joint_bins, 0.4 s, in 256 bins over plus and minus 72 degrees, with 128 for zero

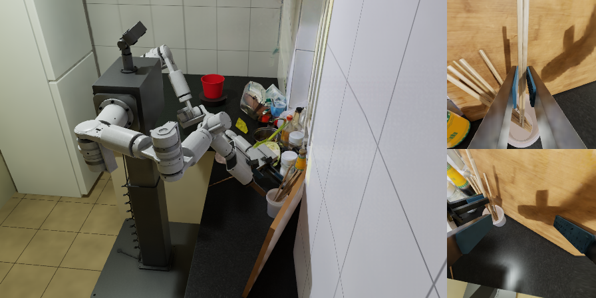R joints 6 63 -2 -100 58 74 69, 545 -253 287, 64 10 -76, 15 -99 0, 94. L joints -117 -111 146 -52 44 19 -58, 632 -110 196, 73 -63 -28, -65 -76 0, 11. Camera 514 -1314 1165, -9 82 -56, 99 10 0

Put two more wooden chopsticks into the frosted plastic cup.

128 128 128 128 128 128 128 255 133 123 116 136 143 119 127 0
